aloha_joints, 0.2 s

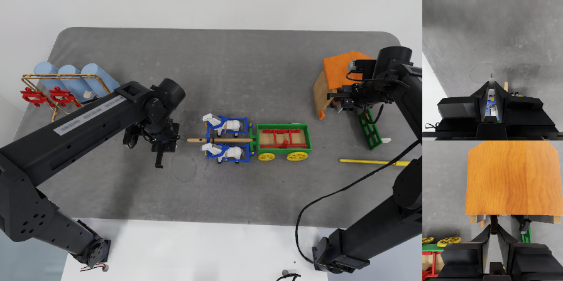R joints -14 104 82 -41 -7 -12, 431 -395 109, 43 0 -90, -1 -100 -1, 13. L joints -31 99 77 -62 3 -119, 277 114 96, 3 -9 -100, 100 -5 4, 11. Camera 3 -16 717, 43 3 -90, 3 -100 -2
[-0.548, 1.726, 1.343, -1.088, 0.052, -2.072, 0.12, -0.237, 1.820, 1.426, -0.707, -0.117, -0.207, 0.14]

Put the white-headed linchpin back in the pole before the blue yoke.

[-0.497, 1.754, 1.355, -0.979, 0.243, -2.056, 0.00, -0.239, 1.828, 1.398, -0.672, -0.107, -0.203, 0.00]
